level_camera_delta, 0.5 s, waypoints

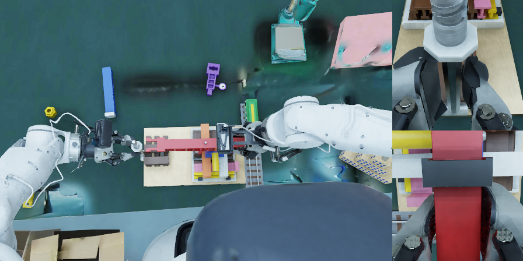R 105 908 204, -52 86 0, -2 -1 100, 28. L -164 929 195, 97 25 3, 3 -2 -100, 13. Camera 1050, 0 97 26, 100 0 0

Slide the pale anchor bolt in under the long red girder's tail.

R500500500500500500472 L504500501500500500487
